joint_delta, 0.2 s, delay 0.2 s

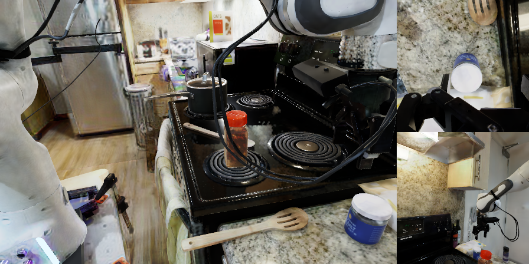R joints -10 17 -14 -112 4 131 4, 569 -244 134, 1 -4 -100, 48 88 -3, 88. Camera 155 -475 394, 36 82 -45, 90 -43 -6

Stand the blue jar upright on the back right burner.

R464571509589537466446500
